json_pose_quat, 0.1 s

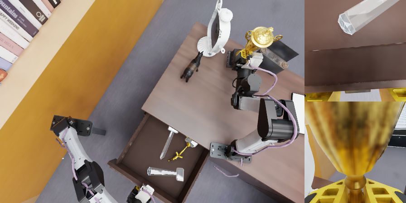R 456 -372 165, 100 0 6, 0 -100 0, 16. L -264 -5 -71, 39 -17 -90, -43 -90 -2, 43. Camera -20 -16 958, 22 4 -98, 16 -99 0
{"right": {"position": [0.456, -0.372, 0.165], "rotation": [0.002, -0.686, 0.001, -0.728], "gripper": 0.016}, "left": {"position": [-0.264, -0.005, -0.071], "rotation": [0.040, 0.951, -0.219, 0.216], "gripper": 0.043}}

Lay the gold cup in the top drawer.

{"right": {"position": [0.416, -0.354, 0.203], "rotation": [0.027, -0.657, -0.061, -0.751], "gripper": 0.000}, "left": {"gripper": 0.044}}
